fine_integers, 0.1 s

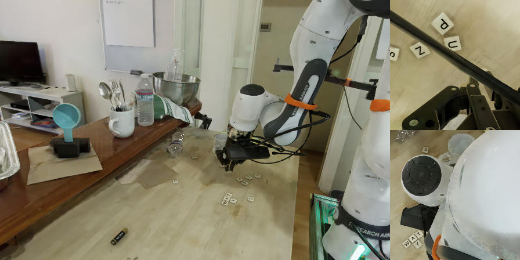R 398 -167 37, 18 -24 -95, 83 55 2, 17. Camera 223 634 518, 35 -86 -38, -92 -39 5
39845,-16663,3665,13585,25173,-1886,1709

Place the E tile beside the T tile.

37903,-12764,4543,15848,23900,-2581,0
